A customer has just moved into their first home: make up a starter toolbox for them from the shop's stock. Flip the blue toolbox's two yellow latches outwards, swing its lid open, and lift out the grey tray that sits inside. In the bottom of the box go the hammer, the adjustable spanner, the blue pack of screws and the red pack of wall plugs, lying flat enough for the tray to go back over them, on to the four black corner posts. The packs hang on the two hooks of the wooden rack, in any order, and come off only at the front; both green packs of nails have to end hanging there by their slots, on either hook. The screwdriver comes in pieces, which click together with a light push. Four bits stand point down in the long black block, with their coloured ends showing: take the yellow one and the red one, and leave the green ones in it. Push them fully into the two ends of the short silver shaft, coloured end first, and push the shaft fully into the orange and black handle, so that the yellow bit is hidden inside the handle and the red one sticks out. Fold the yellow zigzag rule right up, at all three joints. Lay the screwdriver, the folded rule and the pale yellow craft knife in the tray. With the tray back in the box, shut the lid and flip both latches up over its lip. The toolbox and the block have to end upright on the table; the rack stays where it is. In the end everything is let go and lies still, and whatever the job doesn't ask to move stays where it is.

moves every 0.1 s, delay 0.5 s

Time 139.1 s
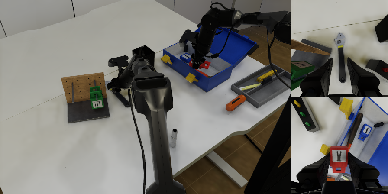C544 R553681490492597522550485585045 L472696464461584538582513556040

R507497513503506500490
R505494508502503499490
R504494507502502499490
R504494506502502499490
R505495505502502499490
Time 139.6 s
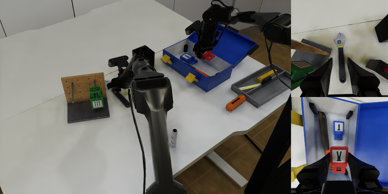C544 R562686510500596528575481564045 L472696464461584538582513556040

R505496505
R503497503
R502497502
hold
hold
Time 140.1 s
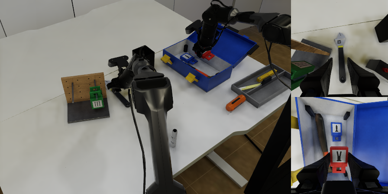C544 R562685512501595530575480563045 L472696464461584538582513556040

hold
hold
hold
hold
R500506500
